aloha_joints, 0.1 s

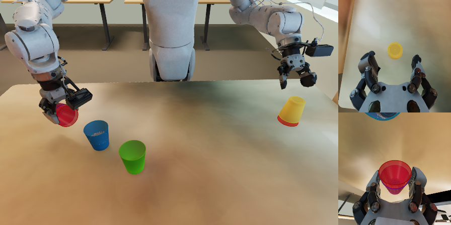R joints -33 -37 31 -79 -29 -34 78, 445 -355 82, 3 6 -100, 83 -56 -1, 78. L joints 113 -67 -116 -119 55 -2 -51, 353 459 137, 70 10 -71, 15 -99 0, 92. Camera 972 -17 509, -78 2 -62, 2 100 1
[1.969, -1.164, -2.031, -2.079, 0.968, -0.028, -0.898, 0.76, -0.568, -0.643, 0.541, -1.370, -0.503, -0.596, 1.363, 0.65]

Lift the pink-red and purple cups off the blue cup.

[1.969, -1.164, -2.031, -2.079, 0.968, -0.028, -0.898, 0.77, -0.497, -0.599, 0.508, -1.429, -0.426, -0.573, 1.410, 0.50]
